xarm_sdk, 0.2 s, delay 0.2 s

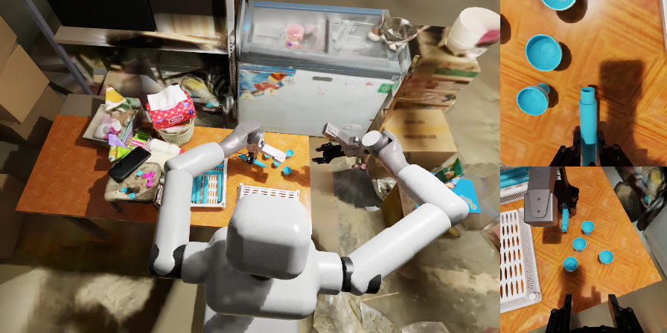R 510 -217 181, 20 63 -75, 95 -31 0, 45. L 536 46 45, 8 -3 -100, -94 34 -8, 18. Camera -125 30 1257, 46 2 -89, 7 -100 1
right.set_servo_cartesian([509.6, -216.5, 180.8, -179.7, -41.8, 71.7])
right.set_gripper_position(550)
left.set_servo_cartesian([536.0, 46.4, 45.3, -175.3, -0.1, -109.9])
left.set_gripper_position(223)

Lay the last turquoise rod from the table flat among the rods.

right.set_servo_cartesian([509.6, -216.5, 180.7, -179.7, -41.9, 71.7])
left.set_servo_cartesian([541.4, 66.7, 55.8, -174.1, 2.1, -117.0])
left.set_gripper_position(61)
